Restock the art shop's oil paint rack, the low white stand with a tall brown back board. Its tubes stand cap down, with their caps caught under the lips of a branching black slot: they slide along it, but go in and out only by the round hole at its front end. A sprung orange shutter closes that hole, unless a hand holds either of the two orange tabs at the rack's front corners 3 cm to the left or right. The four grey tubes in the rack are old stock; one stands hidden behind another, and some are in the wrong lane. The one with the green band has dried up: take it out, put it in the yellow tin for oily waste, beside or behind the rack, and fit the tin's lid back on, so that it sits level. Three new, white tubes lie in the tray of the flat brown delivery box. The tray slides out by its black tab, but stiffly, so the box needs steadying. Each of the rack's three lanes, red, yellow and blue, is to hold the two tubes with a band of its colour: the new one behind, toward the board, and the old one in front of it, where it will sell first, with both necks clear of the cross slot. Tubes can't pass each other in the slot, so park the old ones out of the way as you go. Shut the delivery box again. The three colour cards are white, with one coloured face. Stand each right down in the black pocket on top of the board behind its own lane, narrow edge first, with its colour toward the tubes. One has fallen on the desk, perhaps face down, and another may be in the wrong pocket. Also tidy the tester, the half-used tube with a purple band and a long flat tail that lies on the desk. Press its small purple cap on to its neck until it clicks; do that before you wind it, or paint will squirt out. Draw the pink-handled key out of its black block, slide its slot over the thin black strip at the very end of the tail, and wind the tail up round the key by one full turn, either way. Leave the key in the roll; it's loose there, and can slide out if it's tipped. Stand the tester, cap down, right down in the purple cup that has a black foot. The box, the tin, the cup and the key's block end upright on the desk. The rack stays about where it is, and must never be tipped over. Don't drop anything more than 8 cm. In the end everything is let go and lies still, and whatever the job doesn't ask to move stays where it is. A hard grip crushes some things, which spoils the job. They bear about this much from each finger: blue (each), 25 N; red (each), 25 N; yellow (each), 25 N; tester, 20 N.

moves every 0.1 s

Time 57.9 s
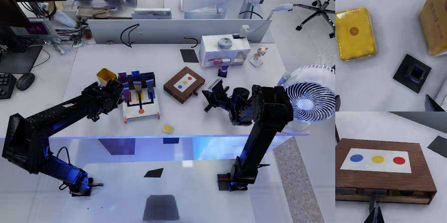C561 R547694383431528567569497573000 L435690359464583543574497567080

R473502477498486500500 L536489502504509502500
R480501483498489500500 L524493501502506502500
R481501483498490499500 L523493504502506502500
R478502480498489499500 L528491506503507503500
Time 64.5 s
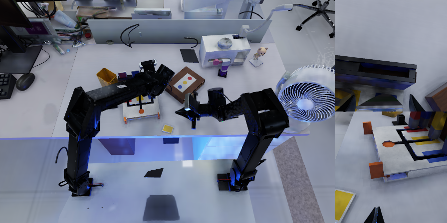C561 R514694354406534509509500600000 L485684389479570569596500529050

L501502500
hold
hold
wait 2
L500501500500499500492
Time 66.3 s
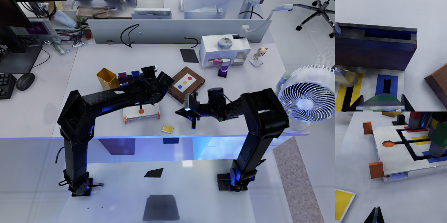C561 R514694354406534509509500600000 L486684380483570569597499524035

L503498478500505501490
L503497478500505501490
L503497478500504500490
L501497487
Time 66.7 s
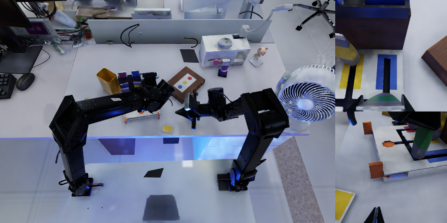C561 R514694354406534509509500600000 L488684372487570570598500518035

L500497496
L493498500
L486498500
L483498499
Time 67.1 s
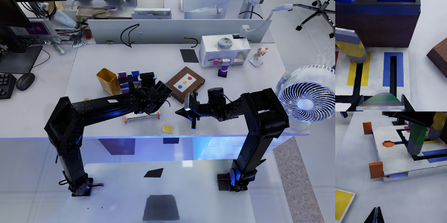C561 R514694354406534509509500600000 L484684371486570570598500519035

L485498500
L485498500
L485498500
L492498501
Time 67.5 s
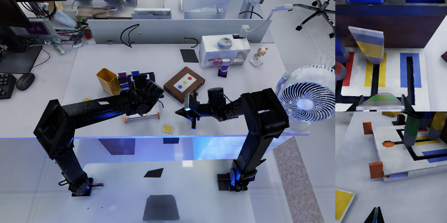C561 R514694354406534509509500600000 L478684370486571570598500519035

L494498501
L493498501
L491498501
L496498501
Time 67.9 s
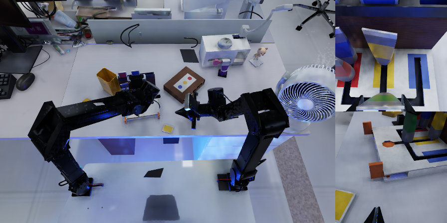C561 R514694354406534509509500600000 L474684370486571570598500519035

hold
L502498501
L502498498
L501498495
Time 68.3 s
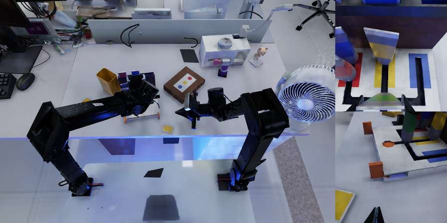C561 R514694354406534509509500600000 L474684369487571570598500518035

L500499493
L501499492
L500499494
L500499498
